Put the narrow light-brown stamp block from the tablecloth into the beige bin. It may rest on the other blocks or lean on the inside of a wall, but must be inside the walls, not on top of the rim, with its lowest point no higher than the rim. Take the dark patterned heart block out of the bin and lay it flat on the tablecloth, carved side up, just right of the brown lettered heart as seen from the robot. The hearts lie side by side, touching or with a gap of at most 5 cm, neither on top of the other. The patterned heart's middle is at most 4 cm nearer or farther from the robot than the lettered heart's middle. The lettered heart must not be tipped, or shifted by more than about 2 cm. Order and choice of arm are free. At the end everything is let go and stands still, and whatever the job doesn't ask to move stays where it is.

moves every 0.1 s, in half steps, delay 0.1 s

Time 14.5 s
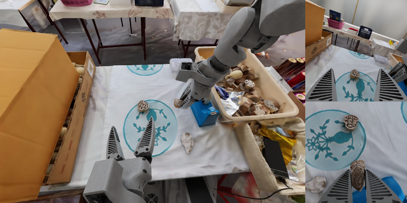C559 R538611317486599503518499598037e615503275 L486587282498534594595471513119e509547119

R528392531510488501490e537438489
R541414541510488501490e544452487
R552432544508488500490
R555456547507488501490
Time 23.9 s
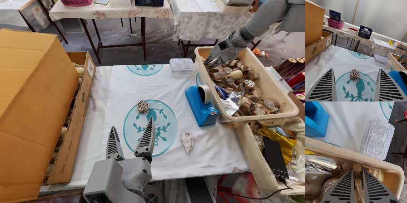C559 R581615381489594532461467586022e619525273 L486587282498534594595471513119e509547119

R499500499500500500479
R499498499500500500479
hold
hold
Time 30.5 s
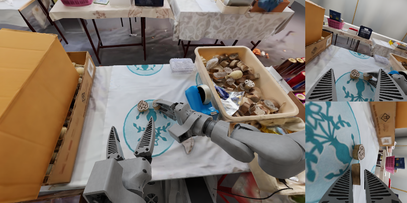C559 R511621317443554563462416538033e637546260 L486587282498534594595471513119e509547119

hold
hold
R507506496500500500508
R510512490500500500508
R517508477500500500505
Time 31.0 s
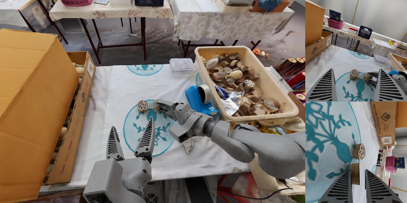C559 R512622317444554563462416538038e637546260 L486587282498534594595471513119e509547119

R524502470
R526490472
R526480475
R518442484
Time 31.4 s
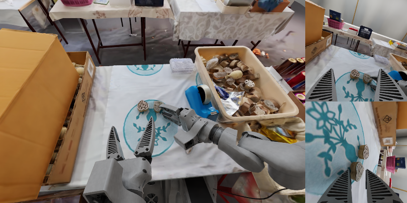C559 R516622312444554563462416539041e641546259 L486587282498534594595471513119e509547119

R514410492
R511396494
R510394496
R507436499
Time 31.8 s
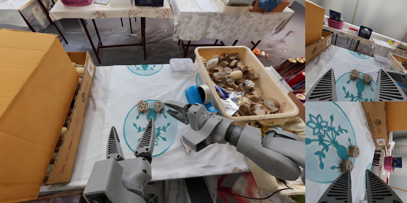C559 R519608308444554562462416539041e645539260 L486587282498534594595471513119e509547119

R503476503e507496499
hold
hold
hold
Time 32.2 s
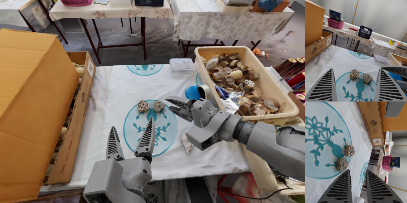C559 R520600308444554563462416538041e647536261 L486587282498534594595471513119e509547119

hold
hold
hold
hold
hold
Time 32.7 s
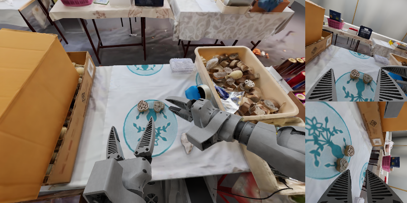C559 R520600308444554563462416538041e647536261 L486587282498534594595471513119e509547119

hold
hold
hold
hold
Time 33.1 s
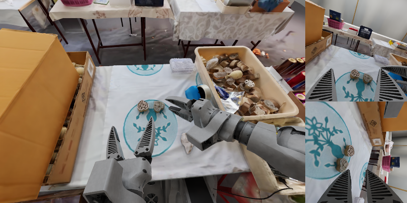C559 R520600308444554563462416538041e647536261 L486587282498534594595471513119e509547119

hold
hold
hold
hold
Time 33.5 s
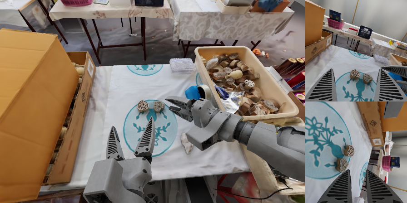C559 R520600308444554563462416538041e647536261 L486587282498534594595471513119e509547119

hold
hold
hold
hold
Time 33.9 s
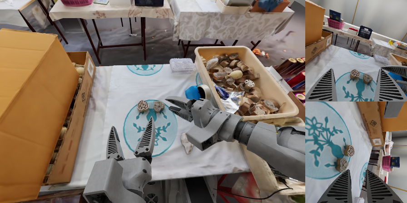C559 R520600308444554563462416538041e647536261 L486587282498534594595471513119e509547119

done
